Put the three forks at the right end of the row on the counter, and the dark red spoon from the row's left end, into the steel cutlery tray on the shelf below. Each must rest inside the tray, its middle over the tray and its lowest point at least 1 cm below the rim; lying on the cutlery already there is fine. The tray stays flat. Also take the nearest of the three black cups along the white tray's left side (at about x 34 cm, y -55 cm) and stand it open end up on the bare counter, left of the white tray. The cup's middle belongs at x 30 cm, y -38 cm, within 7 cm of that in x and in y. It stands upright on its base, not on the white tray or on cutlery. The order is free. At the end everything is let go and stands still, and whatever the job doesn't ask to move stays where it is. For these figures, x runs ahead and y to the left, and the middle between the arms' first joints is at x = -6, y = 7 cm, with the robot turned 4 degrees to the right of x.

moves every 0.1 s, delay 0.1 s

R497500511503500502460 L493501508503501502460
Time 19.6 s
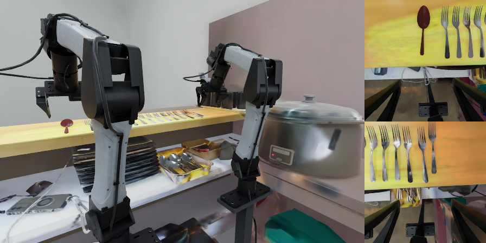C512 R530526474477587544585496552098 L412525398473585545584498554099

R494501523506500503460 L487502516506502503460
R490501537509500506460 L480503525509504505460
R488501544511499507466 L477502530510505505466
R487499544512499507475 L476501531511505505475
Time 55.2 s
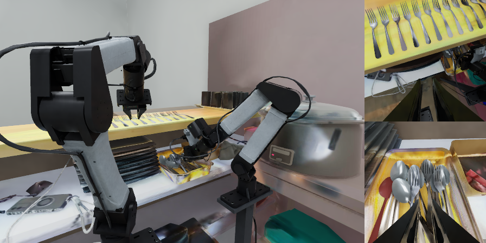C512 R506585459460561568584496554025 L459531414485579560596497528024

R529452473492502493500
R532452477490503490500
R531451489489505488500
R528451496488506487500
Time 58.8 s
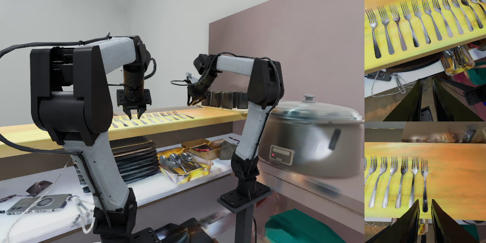C512 R510526483462572558581496558025 L459531414485579560596497528024

hold
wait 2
R495506506
R490512512
R485519518
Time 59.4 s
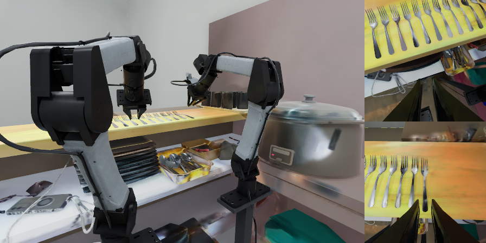C512 R510527483462572558581496558025 L459531414485579560596497528024

R484522521
R485523519
R487520516
R489516512
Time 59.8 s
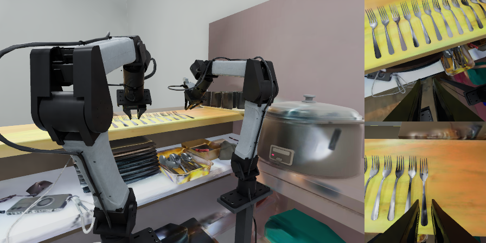C512 R506533489463573557581496558025 L459531414485579560596497528024

R490514509
R492514506
R492515505
R493515504
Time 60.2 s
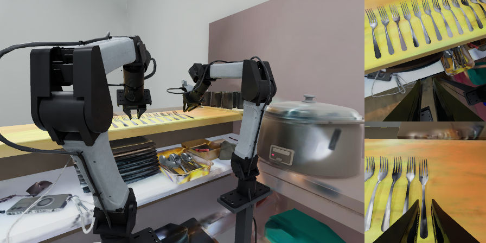C512 R505535491462572558581496558025 L459531414485579560596497528024

R493515504
R493516504
R493513503
R494511502
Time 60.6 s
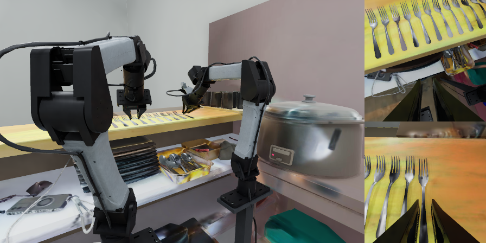C512 R504538493462572558581496558025 L459531414485579560596497528024

R495509501
R496508500
R496509499
R498507499
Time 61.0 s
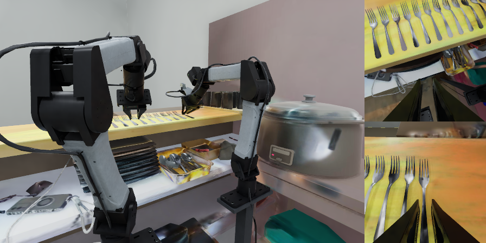C512 R503539493462572558581496558025 L459531414485579560596497528024

R499504500
hold
hold
hold
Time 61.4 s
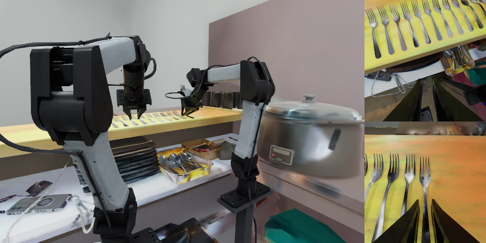C512 R502540493462572558581496558025 L459531414485579560596497528024

hold
R500500499500500500475
R500500500500500500475
R500500500500500500491
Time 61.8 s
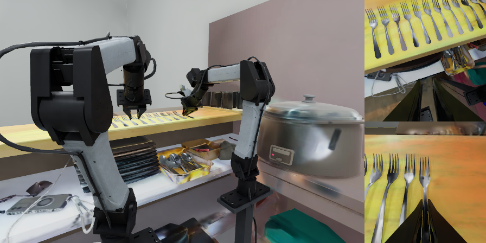C512 R502540493462572558582496558009 L459531414485579560596497528024

R500500500500500500495
R500500500500500500495
R500500500500500500495
R502488497
R504476495
R508463489
R511453485
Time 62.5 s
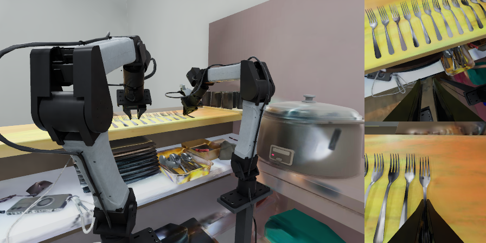C512 R503538492462572558582496558007 L459531414485579560596497528024

R510466487
R509481488
R507491491
R506491493
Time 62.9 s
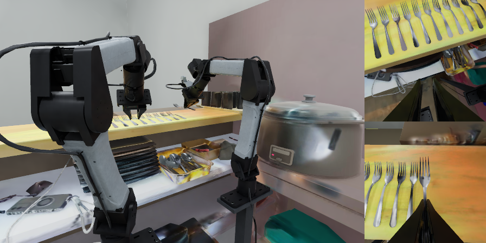C512 R504530490462572558582496558007 L459531414485579560596497528024

R504488495
R504487497
R503487498
R502489498
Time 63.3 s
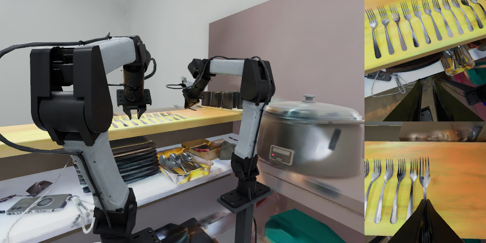C512 R505530489463573557582496558007 L459531414485579560596497528024

R501493498
R500498499
R500500501
hold
